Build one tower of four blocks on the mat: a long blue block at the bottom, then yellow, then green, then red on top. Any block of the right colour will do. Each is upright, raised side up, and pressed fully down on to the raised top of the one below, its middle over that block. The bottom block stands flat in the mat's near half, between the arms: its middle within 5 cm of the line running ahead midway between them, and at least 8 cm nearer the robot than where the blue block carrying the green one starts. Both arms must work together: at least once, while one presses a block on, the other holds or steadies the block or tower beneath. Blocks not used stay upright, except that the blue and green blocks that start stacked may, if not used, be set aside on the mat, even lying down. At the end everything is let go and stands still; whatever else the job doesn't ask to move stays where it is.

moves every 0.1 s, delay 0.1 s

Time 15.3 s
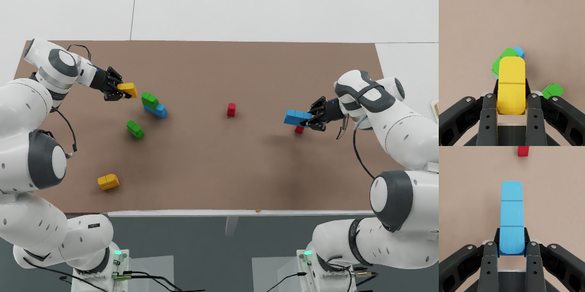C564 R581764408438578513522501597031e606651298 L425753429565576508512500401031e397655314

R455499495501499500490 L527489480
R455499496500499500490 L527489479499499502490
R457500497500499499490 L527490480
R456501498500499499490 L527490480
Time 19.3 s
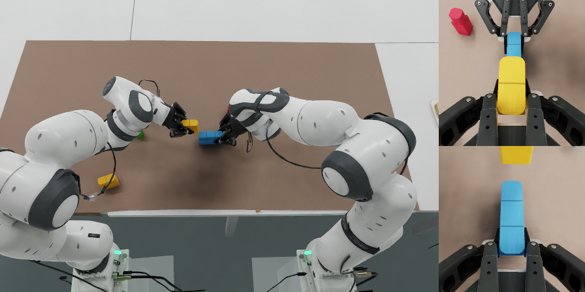C564 R502785400436577496495501600031e584659325 L481766399564577502505499400031e408653303

R492505507 L510499506
R493504507 L510499506
R495504505 L509499505
R498504504 L506500504
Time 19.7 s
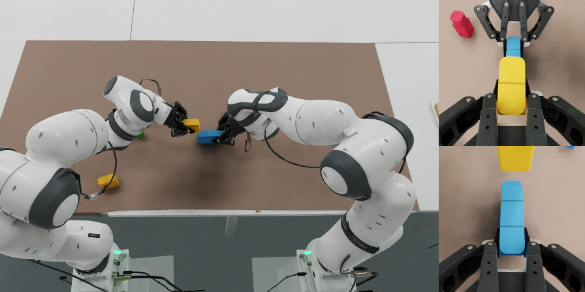C564 R501785401436577497495500600031e584659325 L482766400564577503505499400031e408653304

R499504503 L503501502
R500504502
R501504501
R501504501
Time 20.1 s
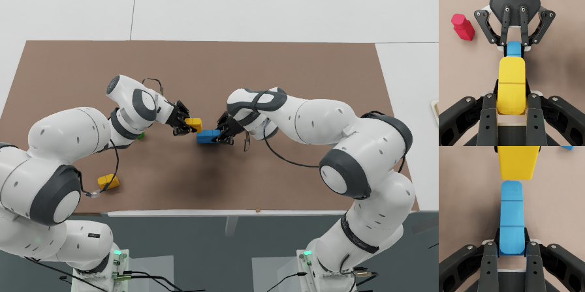C564 R500785401436577497495500600031e584660326 L484766401564577502505499400031e409654305

R501504501
R501504501
R501504501
R501504501
R501504501
R501504501
R501504501
R501504501 L503500499
R501504501 L507501499
R501504501 L515502499
R501504501 L522503499
R501504501 L526504500
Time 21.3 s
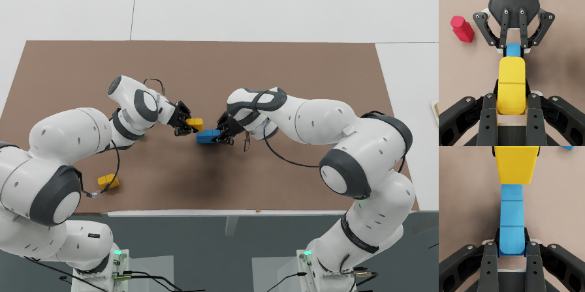C564 R500785401436576497496500600031e584660326 L486766401564577503504500400031e409654306

R501504501 L528505501
R501504501 L522507503
R501504501 L516509504
R501504501 L509510504
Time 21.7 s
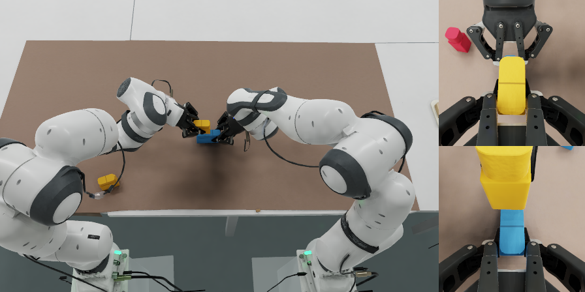C564 R500785401436576497496500600031e584660326 L492767400564577503503502400031e410654307

R501504501 L506510504
R501504501 L505510504
R501504501 L505509503
R501504501 L505511503
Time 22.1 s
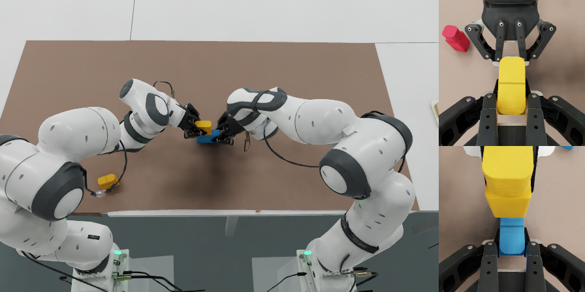C564 R500785401436576497496500600031e584660326 L493769400564577503504501400031e410655309

R501504501 L504512503
R501504501 L504515503
R501504501 L504516503
R501504501 L504514503
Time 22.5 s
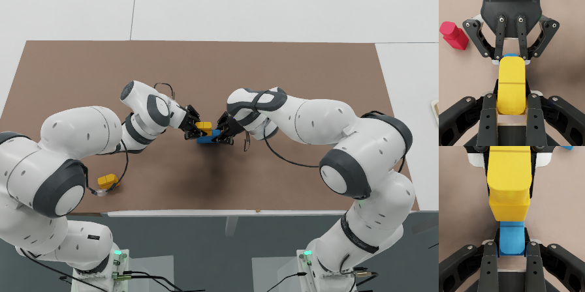C564 R500785401436576497496500600031e584660326 L493772400564577503505500400031e411655311

R501504501 L504513503
R501504501 L504512503
R501504501 L503513502
R501504501 L503515502
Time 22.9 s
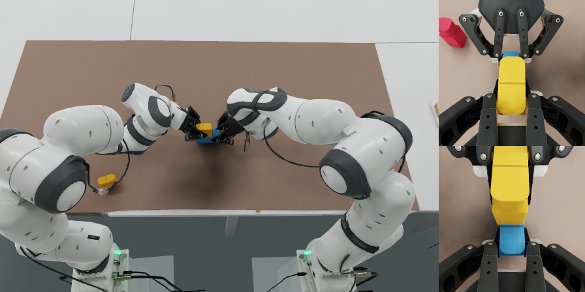C564 R500785401436576497496500600031e584660326 L493774400564577503505500400031e411656313

R501504501 L502513502
R501504501 L502511502
R501504501 L502509502
R501504501 L502508502
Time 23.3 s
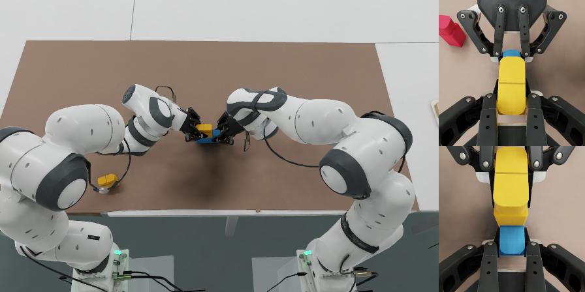C564 R500785401436576497496500600031e584660326 L494776400564577503505500400031e411656315

R501504501 L502508502
R501504501 L502507502
R501504501 L502504501
R501504501 L502502501
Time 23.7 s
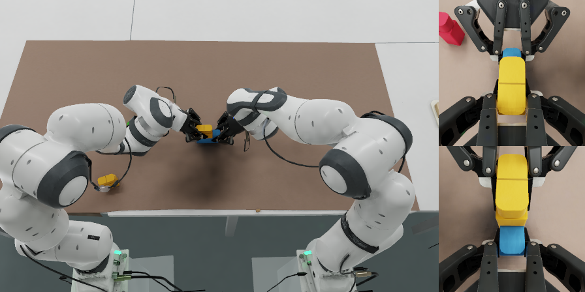C564 R500785401436576497496500600031e584660326 L494777401564577503505500400031e411657316

R501504501
R501504501
R501504501
R501504501
R501504501
R501504501
R501504501
R501504501
R501504501
R501504501 L501504500
R501504501 L501507500
R501504501 L501508500
R501504501 L501508500
R501504501 L501508500
R501504501 L501508500
R501504501 L501508500
R501504501 L501508500
R501504501 L501508500
R501504501 L501508500
R501504501 L501508500
R501504501 L501508500
R501504501 L501508500
R501504501 L501508500
R501504501 L501508500
R501504501 L501508500
R501502501500500500530 L500504500500500500530
R500500500500500500530 L500500500500500500530
R501500500500500500530 L499500500500500500530
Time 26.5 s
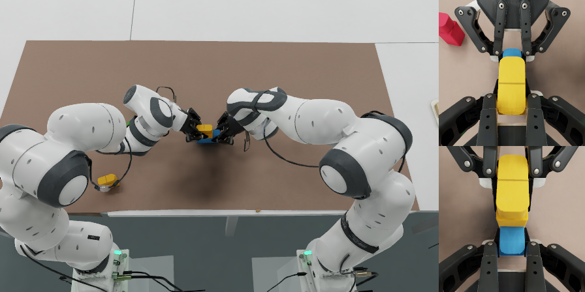C564 R500785402436576497496500600034e584660326 L494777401564577503505500400035e411657317

R501498500500500500523 L499498500500500500522
R508486501500500500510 L490485500500500500511
R514474502 L482473500
R522463501 L472463499
